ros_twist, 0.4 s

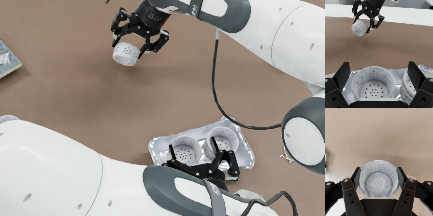R 606 62 71, -22 47 -85, -9 -88 -46, 70. L 326 -99 134, 94 25 -25, 26 -97 1, 88. Camera 2 -2 867, 48 -4 -88, 4 -100 7

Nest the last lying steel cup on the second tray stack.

right_twist: {linear: {x: -0.098, y: -0.097, z: 0.061}, angular: {x: 0.29, y: -0.41, z: 0.18}}
right_gripper: {position: 0.029}
left_twist: {linear: {x: -0.031, y: 0.117, z: 0.034}, angular: {x: -0.11, y: 0.40, z: 0.01}}
left_gripper: {position: 0.088}
